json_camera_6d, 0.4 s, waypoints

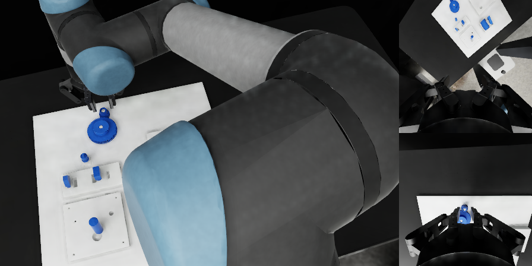R -206 -65 851, -1 50 86, 97 -21 13, 29. L -288 136 420, -2 50 86, 90 39 -20, 85. Camera 757, 1 -51 -86
{"right": {"position": [-0.206, -0.065, 0.851], "rotation": [-0.249, -0.838, 0.486, 0.968, -0.209, 0.135], "gripper": 0.029}, "left": {"position": [-0.288, 0.136, 0.420], "rotation": [0.439, -0.770, 0.462, 0.898, 0.390, -0.205], "gripper": 0.085}}

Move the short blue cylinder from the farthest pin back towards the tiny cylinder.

{"right": {"position": [-0.207, -0.054, 0.863], "rotation": [-0.250, -0.834, 0.491, 0.968, -0.211, 0.134], "gripper": 0.030}, "left": {"position": [-0.288, 0.136, 0.420], "rotation": [0.439, -0.770, 0.462, 0.898, 0.389, -0.205], "gripper": 0.085}}
